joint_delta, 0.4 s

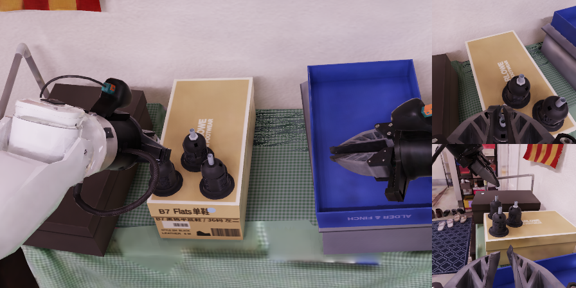R joints 7 -51 -15 -69 82 3 51, 552 -2 213, 17 93 -34, 98 -18 -1, 15. L joints -55 -44 66 -89 -125 31 -2, 583 269 213, 63 -23 -74, -33 -94 1, 11. Camera -2 3 957, 61 18 -78, 11 -98 -14

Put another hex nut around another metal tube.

R500500500500500500500501 L482520491390467426587489
